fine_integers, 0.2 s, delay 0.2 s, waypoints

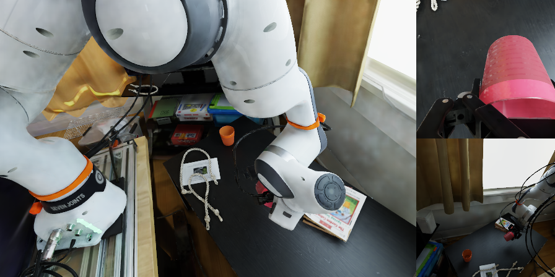R 482 -22 109, -7 54 -84, 100 -1 -9, 75. Camera 289 -358 771, 8 73 -68, 95 -27 -18
48221,-2228,10891,-18975,-18402,-4647,7505

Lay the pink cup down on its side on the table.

44669,2781,7080,-17299,-17166,-7411,3505
